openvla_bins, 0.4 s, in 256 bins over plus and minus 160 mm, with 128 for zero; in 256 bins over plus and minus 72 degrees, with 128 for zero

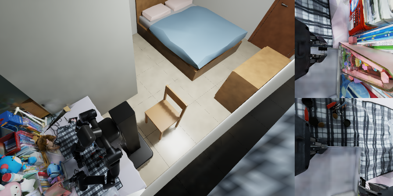R -700 734 1687, 18 72 67, -83 47 -29, 2. L -732 867 1536, -42 68 61, -56 -72 42, 34. Camera 1846, 0 -51 -86

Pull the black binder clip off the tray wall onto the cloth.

128 127 128 128 128 128 104 128 128 128 128 128 128 49
